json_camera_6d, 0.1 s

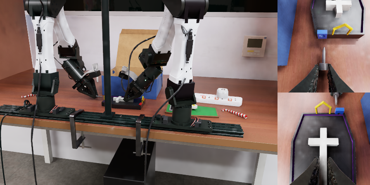R -51 25 1020, -65 66 38, 24 -30 92, 11. L -200 12 1085, 64 77 5, -27 29 -92, 12. Camera 367, 1 -95 -31
{"right": {"position": [-0.051, 0.025, 1.020], "rotation": [-0.722, -0.691, -0.036, 0.238, -0.298, 0.924], "gripper": 0.011}, "left": {"position": [-0.200, 0.012, 1.085], "rotation": [0.720, -0.575, -0.388, -0.266, 0.287, -0.920], "gripper": 0.012}}

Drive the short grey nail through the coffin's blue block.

{"right": {"position": [-0.048, 0.031, 1.019], "rotation": [-0.735, -0.677, -0.037, 0.232, -0.302, 0.925], "gripper": 0.000}, "left": {"position": [-0.199, 0.007, 1.089], "rotation": [0.712, -0.579, -0.397, -0.267, 0.301, -0.916], "gripper": 0.005}}
